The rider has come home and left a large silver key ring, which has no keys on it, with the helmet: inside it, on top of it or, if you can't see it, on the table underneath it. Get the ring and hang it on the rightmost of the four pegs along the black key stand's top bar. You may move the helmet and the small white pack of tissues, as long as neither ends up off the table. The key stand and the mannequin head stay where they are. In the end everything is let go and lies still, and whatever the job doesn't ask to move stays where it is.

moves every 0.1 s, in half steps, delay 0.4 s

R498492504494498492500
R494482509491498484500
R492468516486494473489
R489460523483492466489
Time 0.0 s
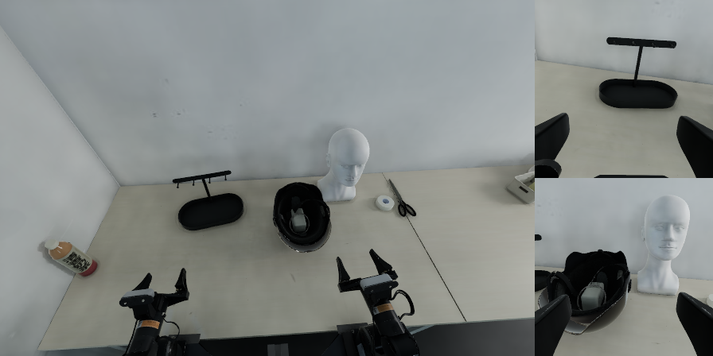C547 R567666328480502598598496521099 L424675317492524597599492510098

R487458529481490460488
R487458534478490456492
R485462538478488456490
R483464542478486456493
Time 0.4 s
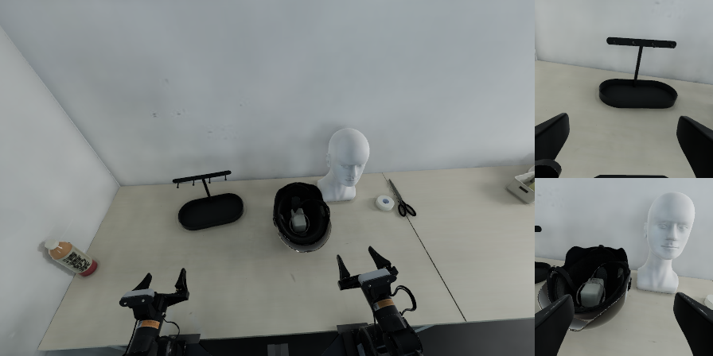C547 R566664330478510597597490523091 L424675317492524597599492510098

R481470546478482456491
R478474548478480456494
R475478550478478459491
R474482553478478462493
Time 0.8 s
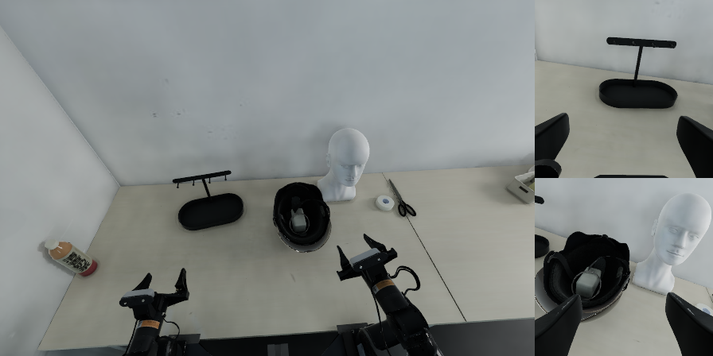C547 R563657335477527594591472530077 L424675317492524597599492510098

R471486555478478462491
R472490557478478462494
R469498557479476464491
R468504558479474464493
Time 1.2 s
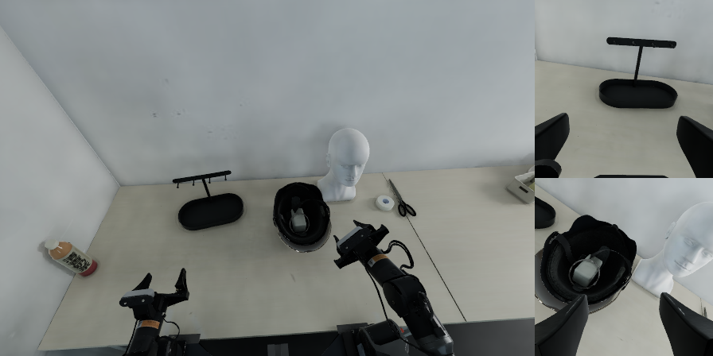C547 R559653342475544586578455545065 L424675317492524597599492510098

R466510559479472464491
R466514559479472464494
R463522559479470464491
R463524559480470465493
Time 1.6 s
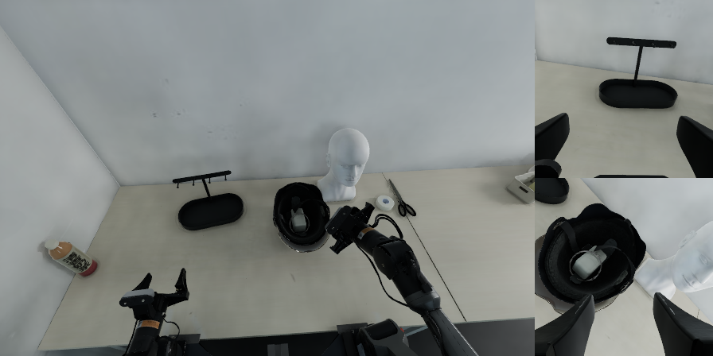C547 R554652352476559577562448559053 L424675317492524597599492510098

R462530557478468466489
R464536556479468468492
R463544554478466469489
R461552552478466469492
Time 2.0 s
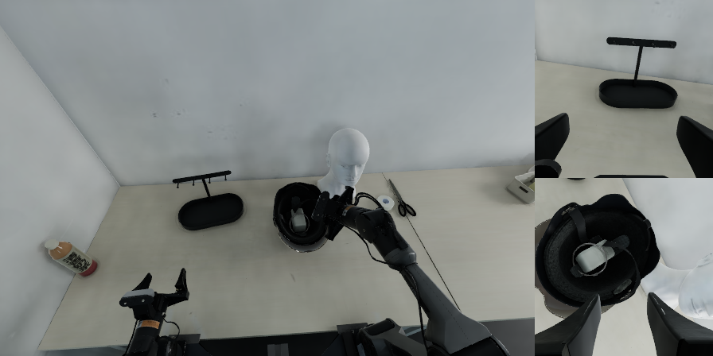C547 R549655361477573564540447575041 L424675317492524597599492510098

R462560547477466472492
R463564544480468475495
R476550532484476482500
R481554528487480485500
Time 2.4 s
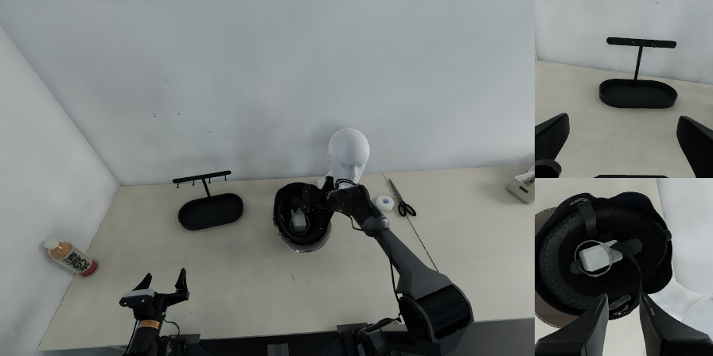C547 R542661371480584550517452586027 L424675317492524597599492510098

R481560528488482487500
R482556526489484488500
R486556522490488490500
R491550519493492493500
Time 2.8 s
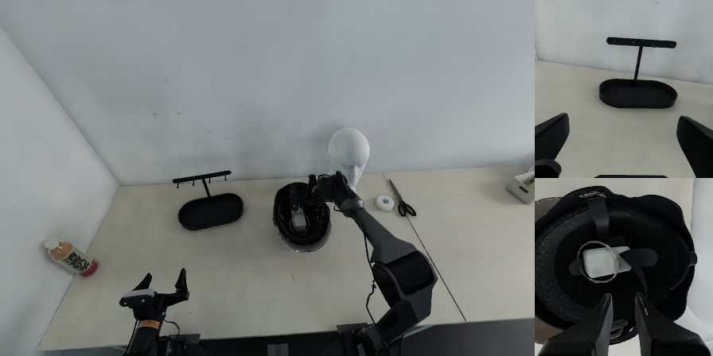C547 R537672378484591538497461592021 L424675317492524597599492510098

R494544516494494495500
R494538516495496496500
R494524516
R493518515
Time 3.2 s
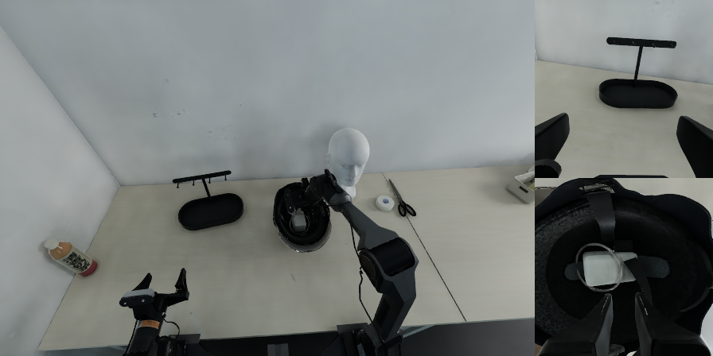C547 R535680381486594531489467594021 L424675317492524597599492510098

R493514515502498499500
R495516514
R497516512499498498500
R495516514
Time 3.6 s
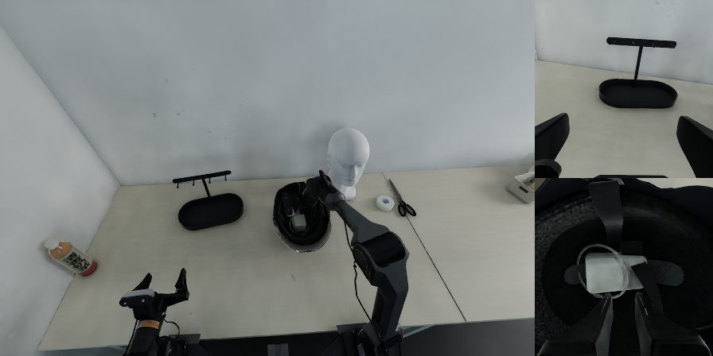C547 R535688382488596526486473595021 L424675317492524597599492510098

R495516514
R497512510
R497506510
R497502507
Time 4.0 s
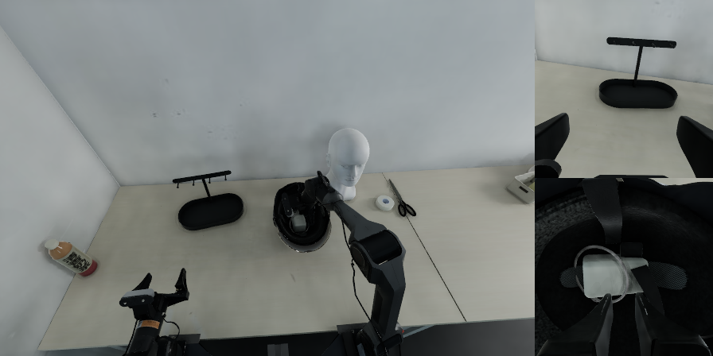C547 R534691383489596525485474595021 L424675317492524597599492510098

R496502505
R496502505
R496502505
R498500504
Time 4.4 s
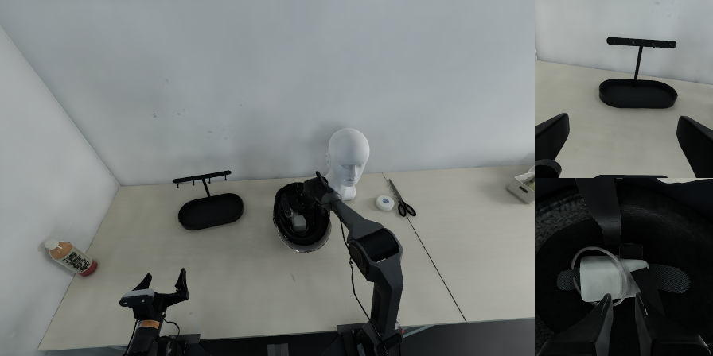C547 R534692384489596525485474595021 L424675317492524597599492510098

R498498504
R500498503
hold
hold
hold
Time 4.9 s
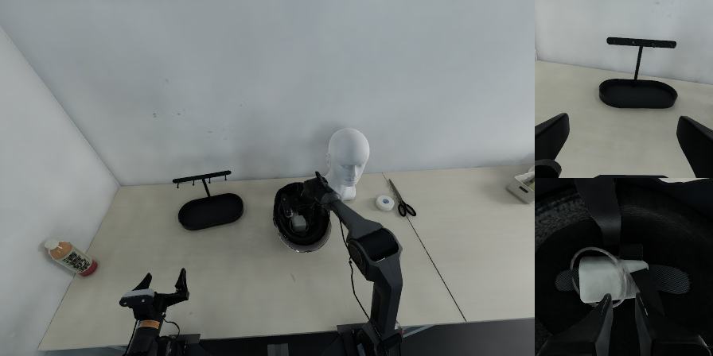C547 R534693384489596525485474595021 L424675317492524597599492510098

hold
R500512507492500496500
R499524513487502492500
R503536510485502489500
R505540504485502489500
R506536501486502491500
R505522496489502495500
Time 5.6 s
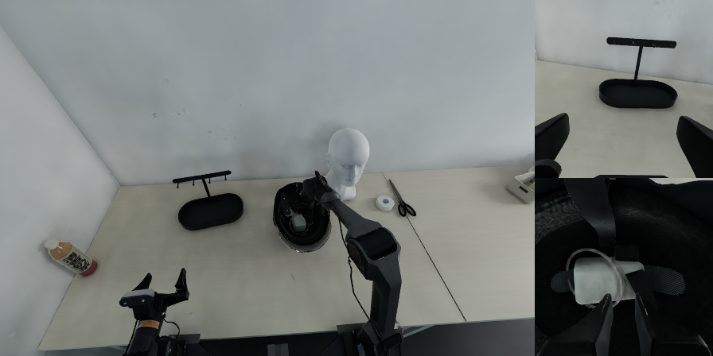C547 R533693386489596525484474595021 L424675317492524597599492510098

R505516496493502497500
R504516495495502496500
R502518496495502496500
R502518496
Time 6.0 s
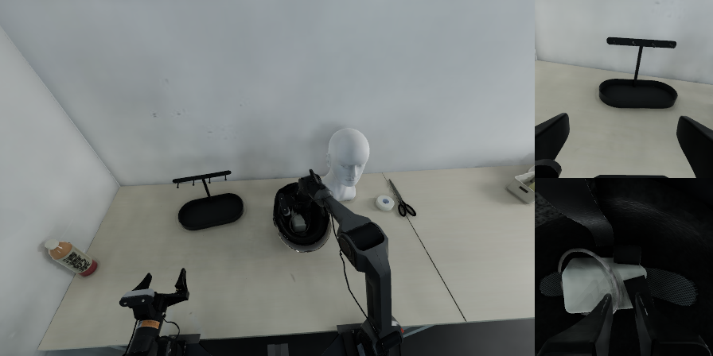C547 R533699388494598519483481597021 L424675317492524597599492510098

R503516498
R503516498
R503514498
R503514498
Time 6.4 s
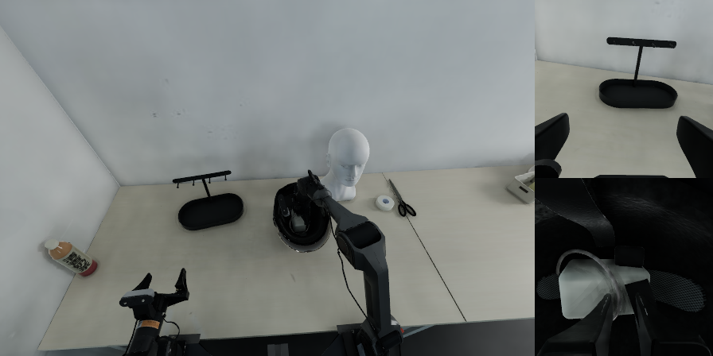C547 R533702388495598517483483597021 L424675317492524597599492510098

R504514495497502500479
R504514495497502500479
R503512493496502498493
R503510493
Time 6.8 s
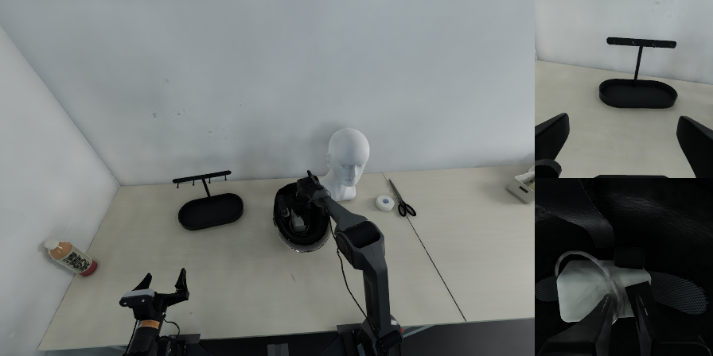C547 R533702389495598517483483597021 L424675317492524597599492510098

R504510495
R504510495
R504508495
R504508495
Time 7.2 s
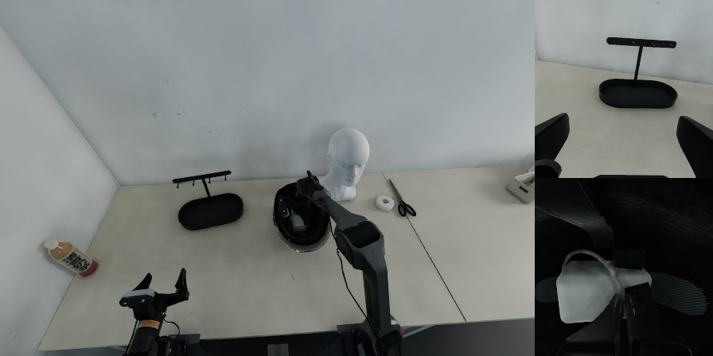C547 R533703389495598517483482597005 L424675317492524597599492510098

R502508496
R501508494
R501508494
R502506496
R502506496
R502506496
R502506496
R500506497
R500506497
R500504497
R502504499
R502504499
R502504499
R499504498
R500504497
R502504499
hold
R500504497
R501488494501500502496
R500474490
R501448484508500504496
R500424480515502507496
R497394485522508514496
R492364499534514520496
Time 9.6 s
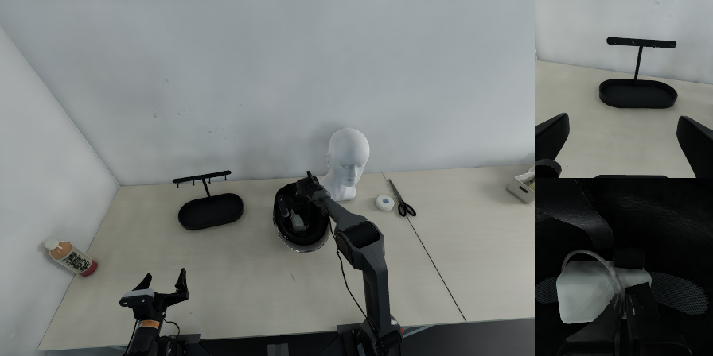C547 R533703389495598517484482597005 L424675317492524597599492510098

R484344512540522528496
R478338521542528534496
R469346525540532538496
R462352522538532539496
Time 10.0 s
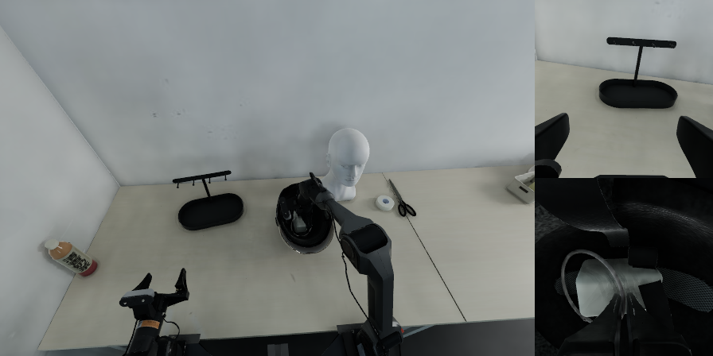C547 R535699383495598517487482597005 L424675317492524597599492510098

R454362521536530543496
R446366521538528546496
R438376523538526549496
R432386522536526550496
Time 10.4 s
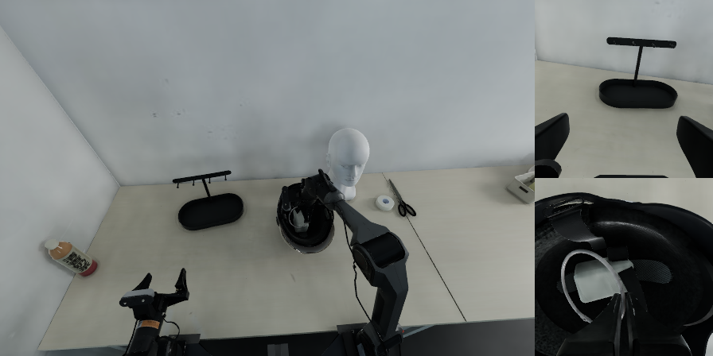C547 R533683384488594531504469595005 L424675317492524597599492510098

R424400521533522553496
R421406520533522555496
R415414522529520558496
R410420523530518559496
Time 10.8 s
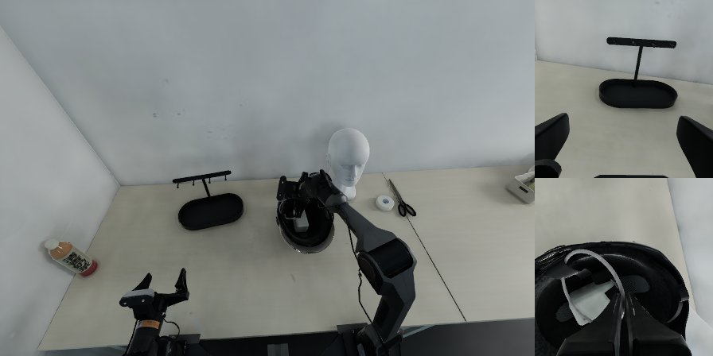C547 R526674387478587545526461588005 L424675317492524597599492510098

R407428525528516559496
R407440528525516558496
R433440524521512546496
R434444525520510545496
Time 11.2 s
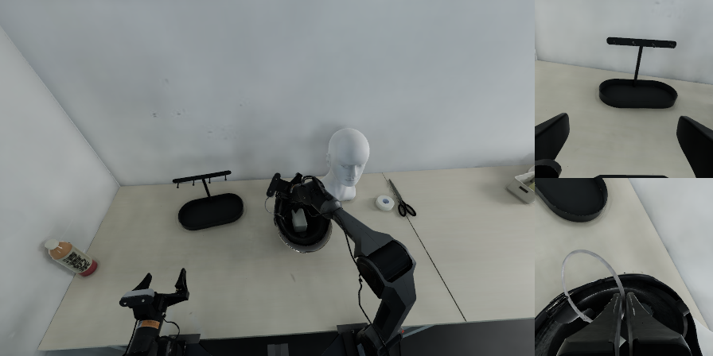C547 R513672389466576555545462581005 L424675317492524597599492510098

R427446528520510548496
R435442530519508543496
R432448529518508546496
R426450531517508547496
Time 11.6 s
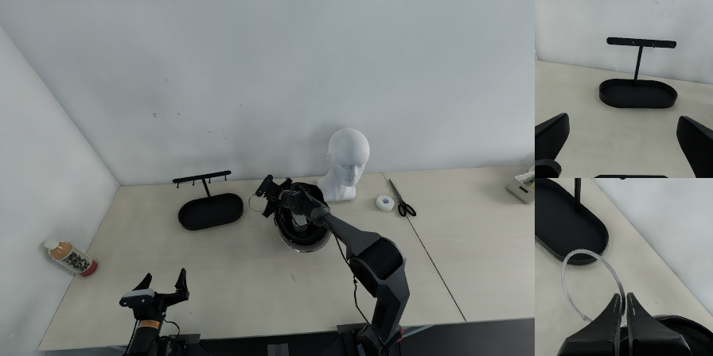C547 R500674390455565561558469575005 L424675317492524597599492510098

R432446532520508545496
R435446532519508543496
R439434534519506543496
R441424535520504542496
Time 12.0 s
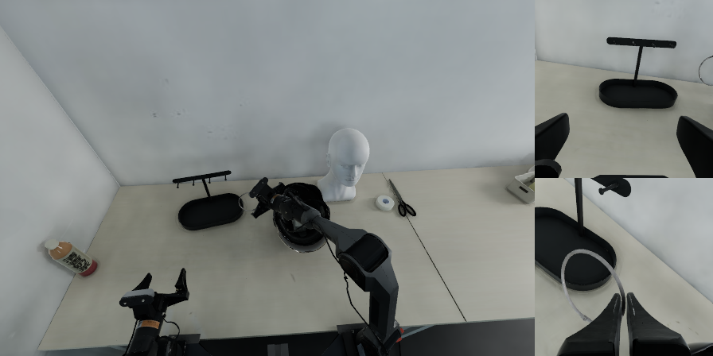C547 R490679393448556564567480572005 L424675317492524597599492510098

R449420532520502538496
R462412525521502529496
R468410523520502528496
R469408522522502526496
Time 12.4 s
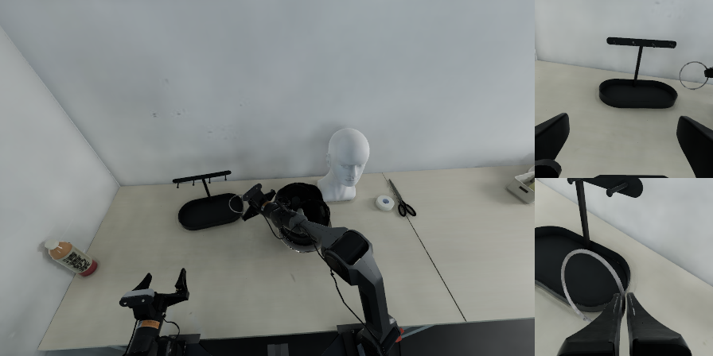C547 R480686396444549567572490568005 L424675317492524597599492510098

R469408522520502528496
R471410521519502526496
R471410521519502526496
R474408522519502526496
